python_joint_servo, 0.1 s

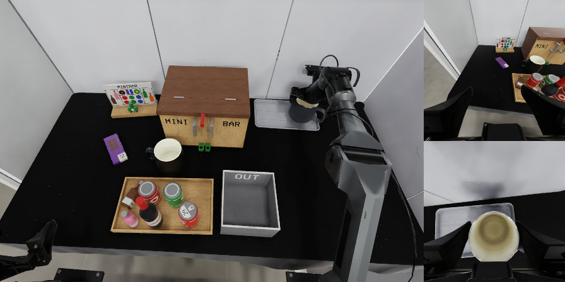R joints -7 141 -134 -2 59 2, 599 -379 74, 49 -5 -87, -14 -99 -2, 88. L joints 1 0 -29 2 64 -5, 109 319 198, 84 7 -53, 10 -99 2, 99. Camera 21 -49 638, 57 1 -82, 2 -100 0
right.servo_j([-0.114, 2.465, -2.333, -0.029, 1.031, 0.043])
right.gripper.move(0.088)
left.servo_j([0.010, 0.001, -0.513, 0.041, 1.112, -0.083])
left.gripper.move(0.099)

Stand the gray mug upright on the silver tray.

right.servo_j([-0.114, 2.465, -2.331, -0.029, 1.028, 0.044])
right.gripper.move(0.080)
